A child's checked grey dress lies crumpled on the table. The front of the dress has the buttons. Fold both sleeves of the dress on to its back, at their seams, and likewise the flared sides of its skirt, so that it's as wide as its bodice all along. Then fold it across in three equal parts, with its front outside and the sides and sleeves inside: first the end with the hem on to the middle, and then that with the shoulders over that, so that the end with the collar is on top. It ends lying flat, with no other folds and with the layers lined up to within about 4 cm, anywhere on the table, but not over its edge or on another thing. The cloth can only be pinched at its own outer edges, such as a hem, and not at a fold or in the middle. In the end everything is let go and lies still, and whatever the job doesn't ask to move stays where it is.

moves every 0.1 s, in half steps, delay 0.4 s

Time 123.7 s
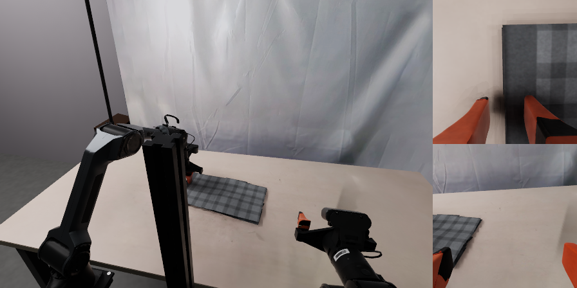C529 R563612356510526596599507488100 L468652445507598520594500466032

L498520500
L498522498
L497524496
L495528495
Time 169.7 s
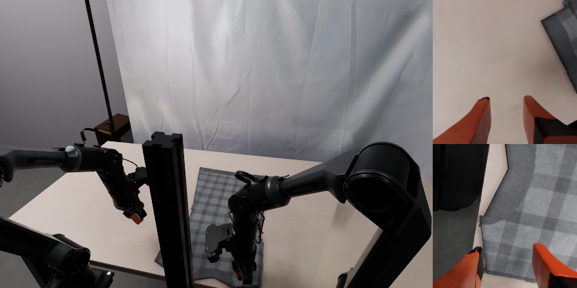C529 R514645344500600499498501600044 L439636379513598513574499432030

R506516476500498500485
R508524468500496500492
R511528463
R509538474
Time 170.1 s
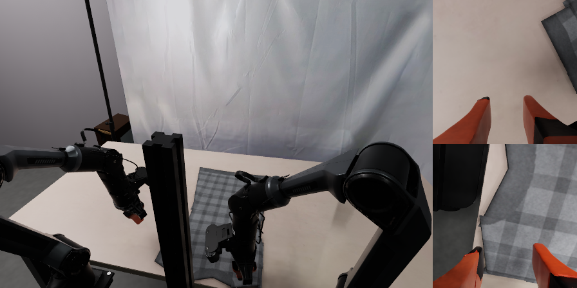C529 R514645344500600499498501600041 L439636379513598513574499432030

R506548487
R505542493
R507532495
R507520495
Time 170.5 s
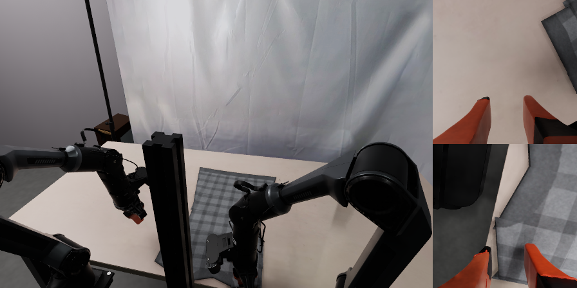C529 R514649339501600499496501600030 L439636379513598513574499432030

R512518489
R515518485495500495470
R519518484495500493470
R523520481493500493485
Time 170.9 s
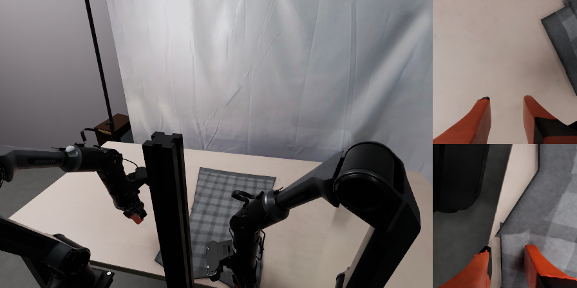C529 R513653340499600501495499600030 L439636379513598513574499432030

R523518481493502493489
R521506484493500493489
R521494484493500493489
R526468487496500493490
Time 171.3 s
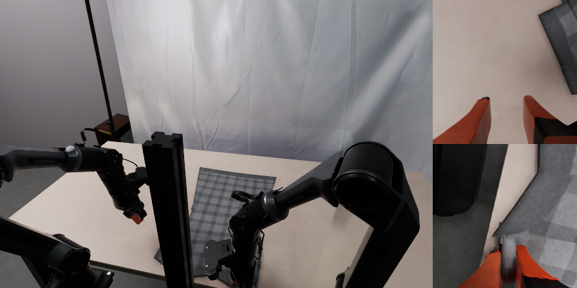C529 R512654340497600502495497600011 L439636379513598513574499432030

R529442490501500494490
R531410500507502495490
R532390508511502496490
R540386519528498497490
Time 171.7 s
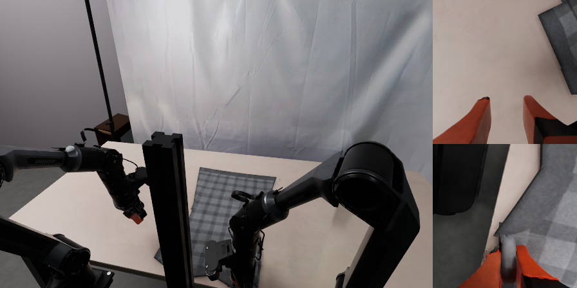C529 R513653340499600501495499600011 L439636379513598513574499432030

R546388526544492497490
R549392531555488497490
R549392533559488499490
R543406530553490500490
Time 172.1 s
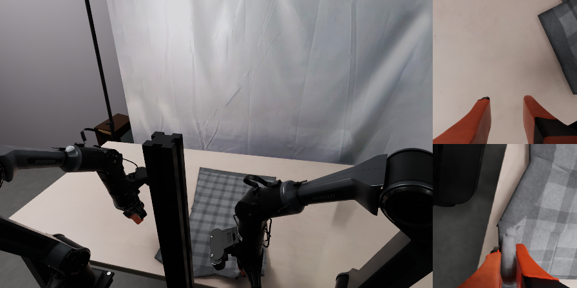C529 R517639340501600506494494600011 L439636379513598513574499432030

R538420527545492499490
R525462513518500500490
R516496501496506501490
R511540484465514501490
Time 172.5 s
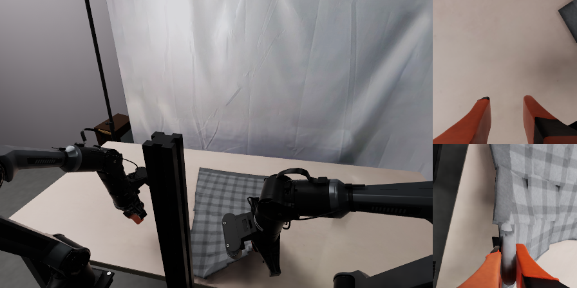C529 R524622345500594535487466593011 L439636379513598513574499432030

R510570469443518499490
R491588465439514502490
R475594466446508506490
R458594474461504508490
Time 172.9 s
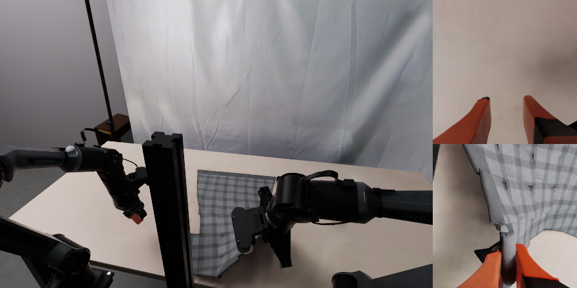C529 R528616347501590543487457589011 L439636379513598513574499432030

R449596479471502508490
R436586488479502506490
R431576493485500507490
R440564497491500506490
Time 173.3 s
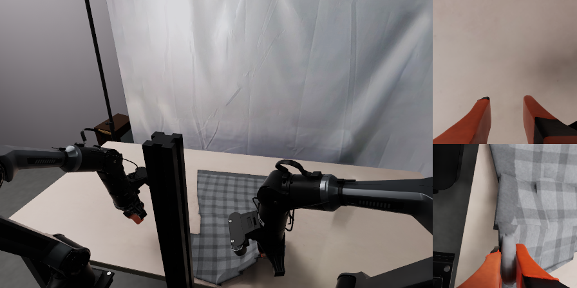C529 R527630342504599513494487599011 L439636379513598513574499432030

R448554504495500505490
R460540506
R471528506
R482514503
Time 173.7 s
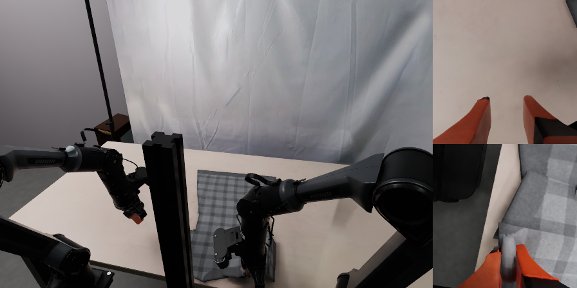C529 R518644340503600501496500600011 L439636379513598513574499432030

R488506502
R492500500
R492500500
R492500500
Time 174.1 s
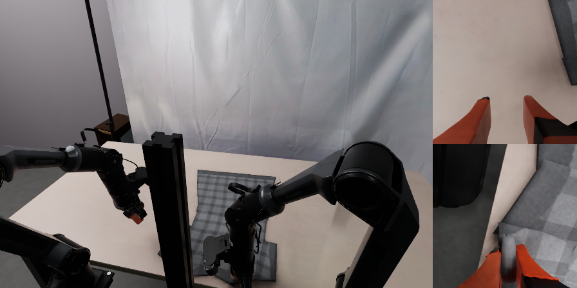C529 R513651341503600499495501600011 L439636379513598513574499432030

R492500502
R494500501
hold
hold
hold
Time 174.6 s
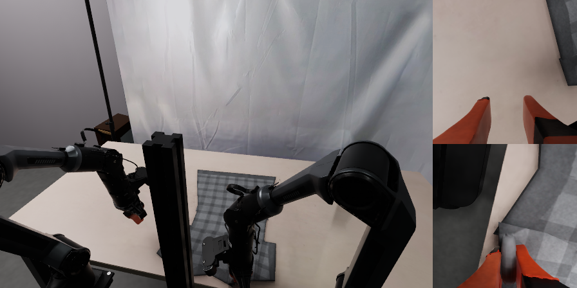C529 R512651341502600499495501600011 L439636379513598513574499432030

hold
R500500500500500500514 L514486530502490500500
L528472558506482499500
R500496500500500500521 L549462596509470496500
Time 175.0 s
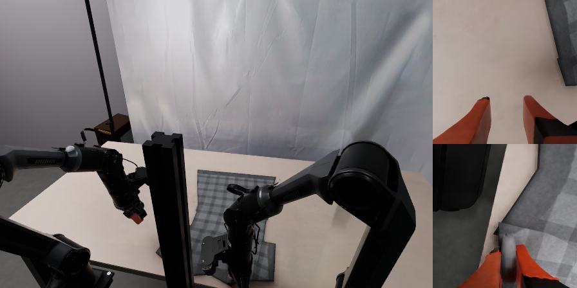C529 R512651341501600499495501600011 L439636379513598513574499432030

R502490500500500500512 L564460618513464495500
R498458500500504500506 L571470633515460495506
R496426501500508500500 L574480638515458493506
R467416517496544503500 L574490640515458493506
R441422532495576505500 L574496640515458493500
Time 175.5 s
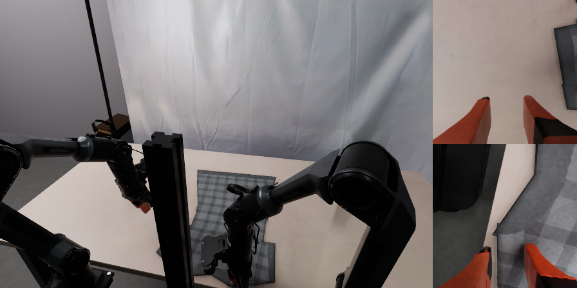C529 R511651341501600499495501600032 L443632389512598517581501441030

R423444542493600507500 L574500638515458495500
R417464545489608508500 L574502638517458495500
R419484542487610507505 L572508637517458495505
R417494545487610507505 L569514631513458495505
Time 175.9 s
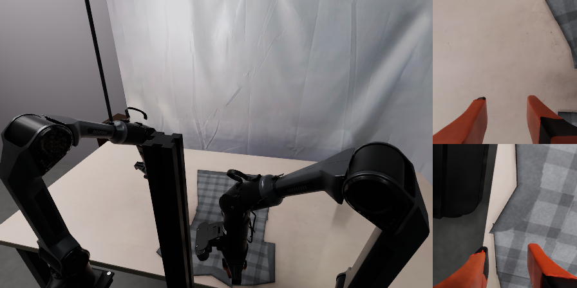C529 R506641344498600499508501600035 L455631413508596527593503463037

R417502545489612506500 L565528624511458496505
R415504545489612506500 L562538616511460496500
R415510545489610508500 L548534588509470496500
R413514546489610508500 L533526563506478499500
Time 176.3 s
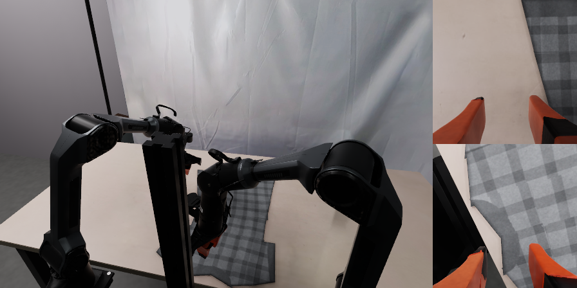C529 R490635352491600500562506578039 L468633437503593537599503486041

R414528548491610508505 L516508531504488499500
R414538550491610508505 L508496511502494500500
R433542542495588505500 L504488501
R448538535496568503500 L504486499
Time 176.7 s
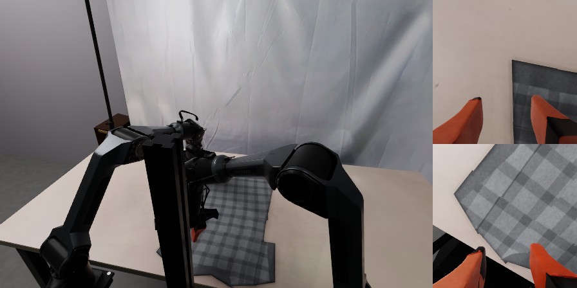C529 R475636361486599501596513525040 L477642456496591542600501507044

R474522521500538500500 L504486499
R490508512500518500500 L504488497
R503498506 L504490497
R503496506 L502492500
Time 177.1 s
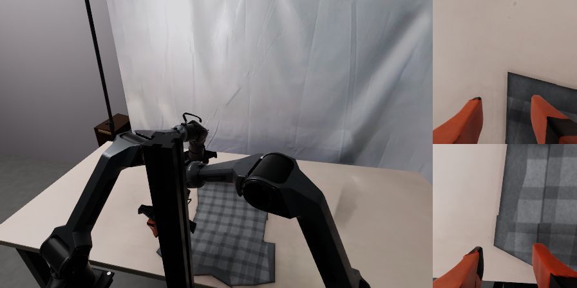C529 R460643367484599505593516468044 L478644459495590542599500511044

R505496505 L502492500
R505496503 L500494502
R505498503 L500496500
R505498503 L500496500
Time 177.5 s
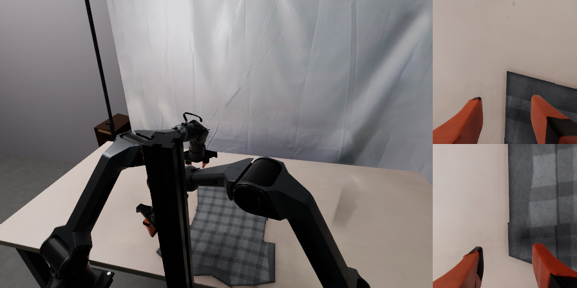C529 R457646369485599506589517457044 L479643458495590542599501511044

R505498503
R504498501
hold
hold
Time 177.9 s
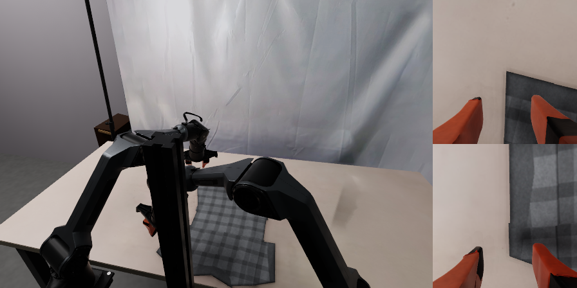C529 R457646369485599507589517457044 L479643458494590543599501511044

hold
hold
hold
hold
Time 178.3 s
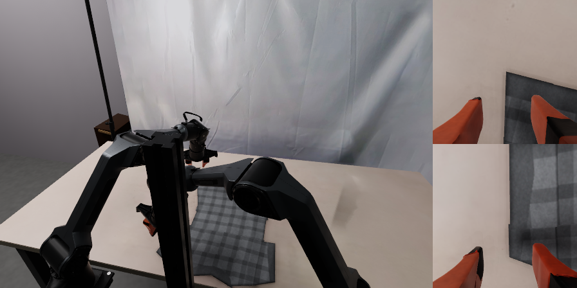C529 R457646369485599507589517457044 L479642458495590543599501511044

hold
R500512498500504500485 L501532506500506502486
R500526498500506500485 L503564514500512502486
R501544496500506500492 L503576514500512500493
R498558498 L500584508498508500500
R501560494 L494570499
R504556491 L489556496
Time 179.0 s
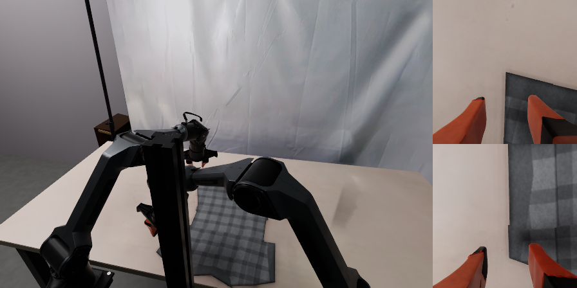C529 R458646370485599507588517456034 L479643459495590543599500510035

R502538491 L489538498
R499526494 L492534500
R500524492500498498470 L492532500498500502469
R500524492500498498470 L490532500496500503469
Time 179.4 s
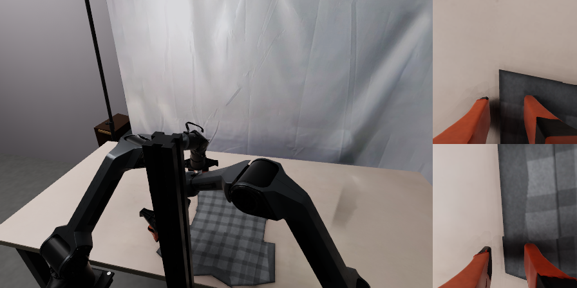C529 R459652370485599508587517454030 L480653459497590543600500505032

R502524491499498496485 L487536496495500505484
R502522489497498496489 L489536494494498503489
R502522491497498496489 L489532494494498503489
R503520493497498496489 L489530494494498503490
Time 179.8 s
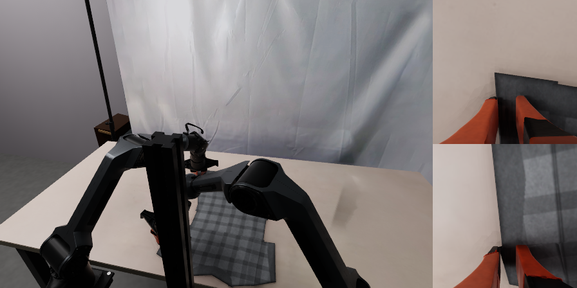C529 R458653370484598509587518454013 L480653459499589546600499505015

R503518495 L489530494494498503490
R503518495 L489532494494498503490
R503518493 L489530494494498503490
R503518493 L489530494494498503490
R503518493 L489530494494498503490
R503518495 L489530494494498503490
R501502496 L491512498494498503490
R498486498 L494494501494498503490
R498474498496498499490 L492480502503500514490
R495460497493498504490 L492470502513502524490
R497440494495494515490 L498450500526506538490
R498422498497494527490 L506428499534510548490
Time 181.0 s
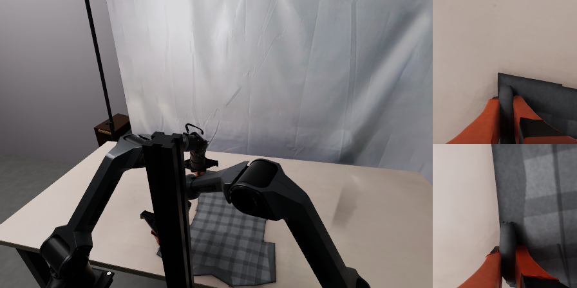C529 R458654370484598509587518454011 L480654460499589546600499505012

R508410498507492546490 L520416498539516555490
R516408499516492560490 L528412497540518559490
R527426495521492565490 L540424498546522558490
R533444493523494565490 L548438497550526555490
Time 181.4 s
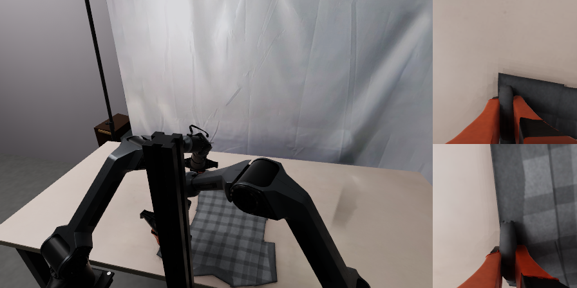C529 R459651368483598505588517455011 L478651460486585552599514503012

R522460500521496545490 L536454499537518533490
R531474500519496535490 L542470494533520532490
R540480496518496529490 L549478492531524535490
R551496492516492521490 L557490491530528537490
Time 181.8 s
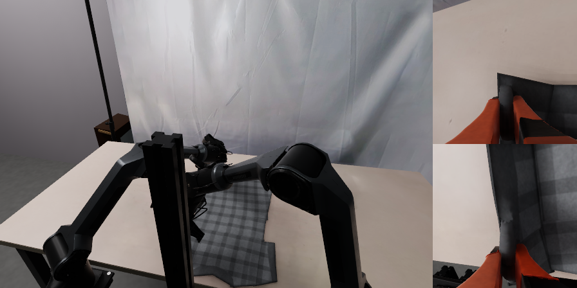C529 R464641365456589507581543460011 L483643459470564571588547496012

R551506492515492513490 L569500487523530534490
R544516493511492502490 L563510488513524524490
R538520497509492496490 L555520489503518518490
R522508500505494495519 L539514492499510506517
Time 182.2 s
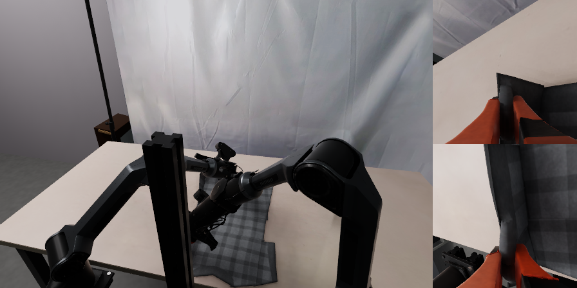C529 R471640362440579511573559466011 L490642458470544585575565493012

R513498502503498495519 L527516491496506503517
R515494501497500486523 L526518487494504489525
R522494498493502477512 L536520485489502476514
R526474499490502471505 L546506483487504466507
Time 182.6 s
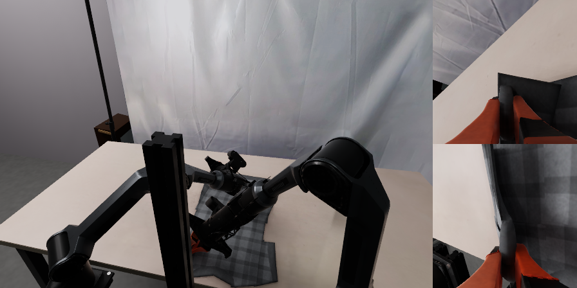C529 R480645360440580511575560472013 L499644457477534591566575489014

R526454499492502471500 L553488479487504464500
R518444497494500481500 L546470483493504473500
R512442498498500492500 L538450486497502482500
R502456500 L529446492502502489500
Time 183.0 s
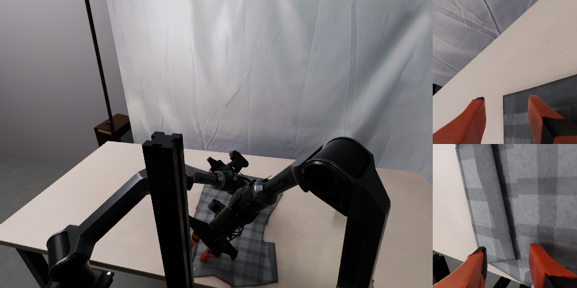C529 R484648359450586507581550470038 L502645457480537591570570487039

R493468504 L522448496504502491500
R489476506505498505500 L514454499505500493500
R489478506505498505500 L512458500505500493500
R489478506505498505500 L512458500505500493500
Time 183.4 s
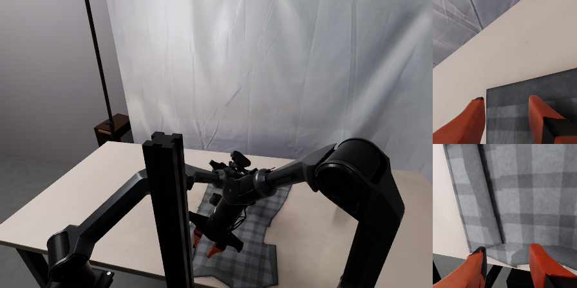C529 R488642357461592503587538467039 L506647454484545588576562482040

R489478508505498505500 L512458500505500493500
R491482506 L510464500503500493500
R494488503 L506476499
R498494500 L500490500
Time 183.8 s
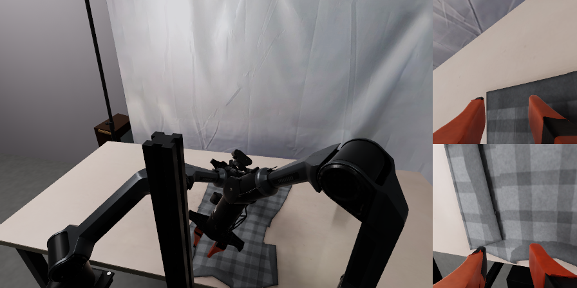C529 R489641357461592503586538467039 L507645454485545588577561482040

hold
hold
hold
R533494512501502496500 L479492476491498498500
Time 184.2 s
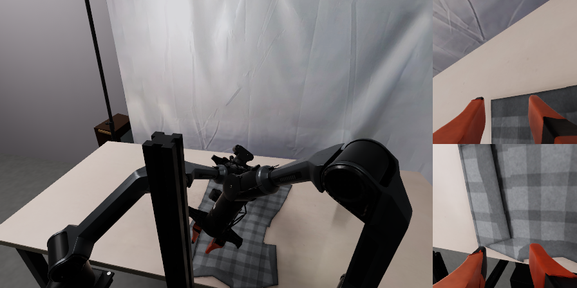C529 R487639358459591505586540468039 L509640454487544589579559482040

R565486522503504493500 L460484453482496493500
R609482538504508487500 L440476412469492486500
R639484544505510483500 L435476384459490477500
R654488549506510480500 L444486358450490475500
R657490551506508478500 L457498343446490474500
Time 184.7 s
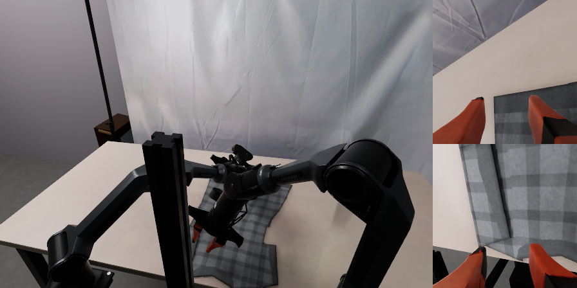C529 R489637359459591505586540468039 L507639452486546587579559482040

R654496557506508478500 L483512332444492474500
R651498562508508476500 L503518328444492474500
R643500574509510476500 L525522328447490478500
R639500585511510475500 L536522330447490480500
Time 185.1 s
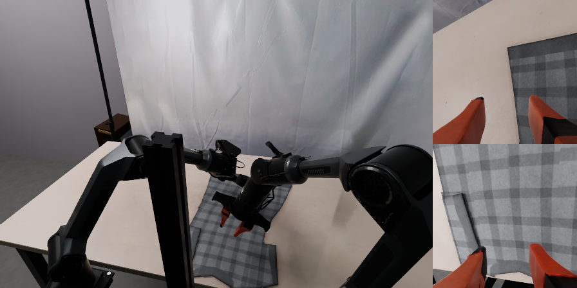C529 R510633368467594512586535464039 L496633434485566574586545477040

R631508597509512476500 L552524337450490483500
R625514606509514474500 L565522343454490483500
R609516619511516471505 L579520350458490482505
R599518631515516471505 L588526356460490483505
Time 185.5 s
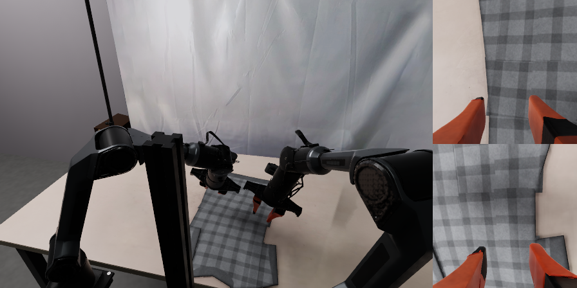C529 R535631379479596519588527461039 L497633406493586550593523472040

R577524644517520470500 L595536361460490485500
R558530652517522470500 L598540367461490487500
R530542653515522471500 L603544372463490489500
R505552652515520473500 L606548375465490489500
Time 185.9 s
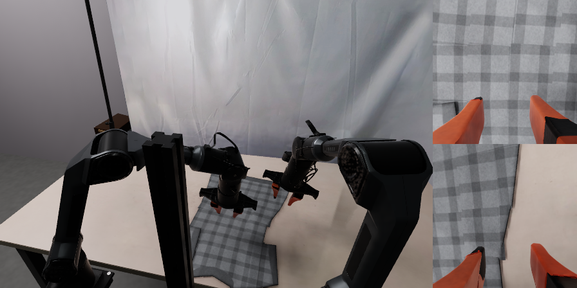C529 R554632397496597525588516456042 L509635380502596527596506473043

R489552620512514477500 L586544399474490491500
R487546588507512484500 L567538424480492494500
R494532544502508491500 L535526459487494498500
R499520516499504496500 L515516483494496501500
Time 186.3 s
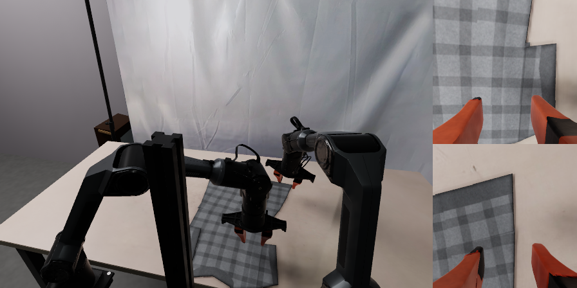C529 R563637423516593534585505447043 L526640358509599507597493478044

R504512501 L504512497
R504510499 L500512500
R504512499 L500512502
R504512499 L500514502
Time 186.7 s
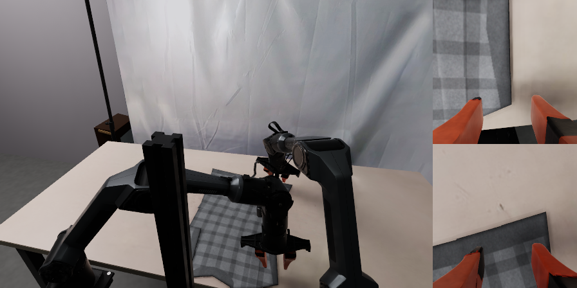C529 R560642437525589537583500444043 L537644346513599498597487481044

R502510500 L500512502
R502506500 L500506500
hold
hold
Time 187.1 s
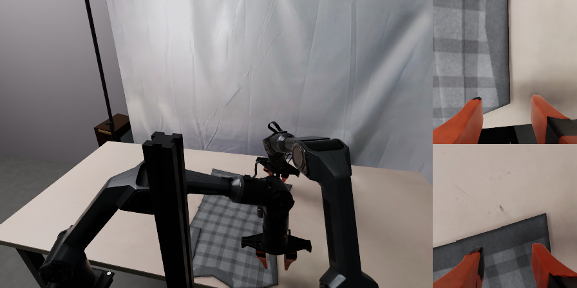C529 R560643437526589537582500443043 L537644346512599497597487482044

hold
R529502490500496500500 L502500498502500500500
R555504479500492500500 L502500498506500499500
R568506474500490500500 L504500497508500498500
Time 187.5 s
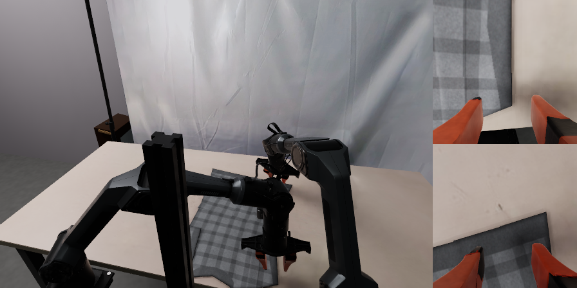C529 R560644437526590536582499443043 L536645345512599497598488482044

R565500477502490500500 L504500497510500498500
R537494489504492501500 L504500499507502496500
R511492496504494501500 L502500502506502497500
R496490501504494501500 L503498504
R492492500 L501496504
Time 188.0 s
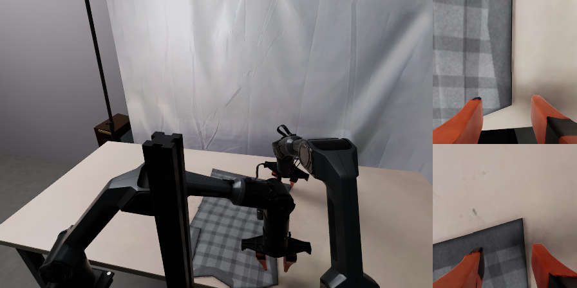C529 R569646434526590535583498445043 L537645345512599498598488483044

R494492499 L503494504
R494492499 L502494502
R494494501 L502496500
R496496501 L500496500
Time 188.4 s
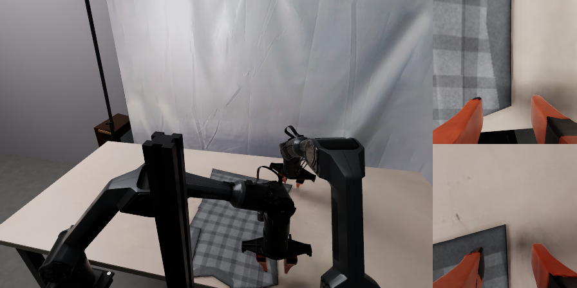C529 R573646433525590536584498446043 L537646345512599500598488483044

hold
hold
hold
hold
